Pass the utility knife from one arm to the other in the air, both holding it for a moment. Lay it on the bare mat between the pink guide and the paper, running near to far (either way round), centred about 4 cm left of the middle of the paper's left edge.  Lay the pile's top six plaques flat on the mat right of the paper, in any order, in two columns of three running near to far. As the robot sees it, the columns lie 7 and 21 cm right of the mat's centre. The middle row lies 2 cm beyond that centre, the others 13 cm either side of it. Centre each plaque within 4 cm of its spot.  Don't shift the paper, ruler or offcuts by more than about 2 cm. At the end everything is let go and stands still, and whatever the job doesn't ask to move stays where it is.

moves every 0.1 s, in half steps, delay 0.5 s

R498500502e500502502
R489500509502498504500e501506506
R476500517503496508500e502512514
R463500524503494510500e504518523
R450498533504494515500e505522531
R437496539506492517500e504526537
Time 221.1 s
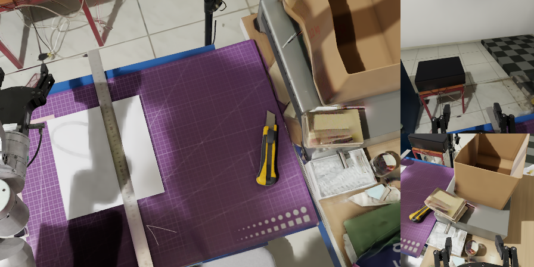C573 R600681300454558567581497558070e615674185 L421683336490525596599500510070e435710208

R427496540506488519500e505530545
R415490543506486521500e504532553
R406488546504486521500e505532561
R397484543504484521500e505530567
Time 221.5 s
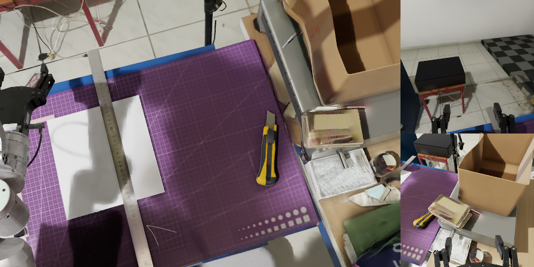C573 R595682304449554567580501560070e616676188 L421683336490525596599500510070e435710208

R387480540504482521500e504528573
R381480535502480518500e503524579
R376478527500478514500e503520583
R373478520499478512500e503514587
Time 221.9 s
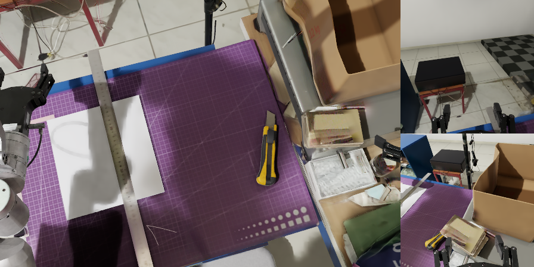C573 R580681312438544565575510566070e616682197 L421683336490525596599500510070e435710208

R374480512497476508500e502506589
R377486503498476504500e502500589
R382492495496478500500e501494587
R389502486495478493500e501486587
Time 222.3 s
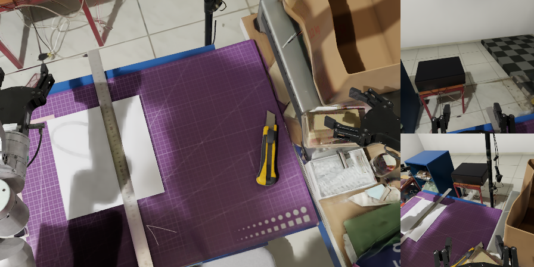C573 R557678320425535556564519574070e617687211 L421683336490525596599500510070e435710208

R398508479497478488500e501478585
R410516476496480483500e501472581
R424526474496482481500e502466577
R440536475498486478500e503462569
